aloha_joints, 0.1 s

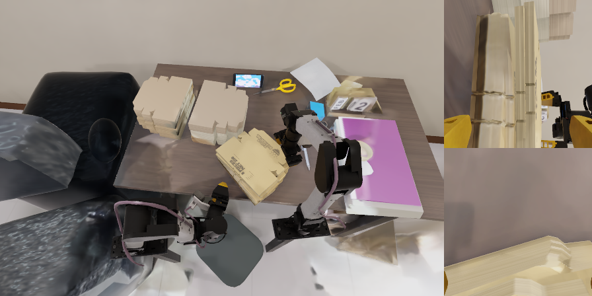R joints 2 97 67 -60 1 81, 297 -303 68, 2 -2 -100, -98 -18 -1, 94. L joints -89 111 28 62 -67 -104, 158 -20 77, 93 -35 -13, 9 -14 99, 66. Camera -140 -4 922, 49 -3 -87, -10 -99 -2
[-1.559, 1.936, 0.480, 1.080, -1.177, -1.820, 0.70, 0.032, 1.685, 1.167, -1.042, 0.025, 1.418, 1.00]

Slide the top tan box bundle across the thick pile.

[-1.558, 1.953, 0.493, 1.081, -1.187, -1.808, 0.71, 0.032, 1.685, 1.167, -1.042, 0.025, 1.418, 1.00]
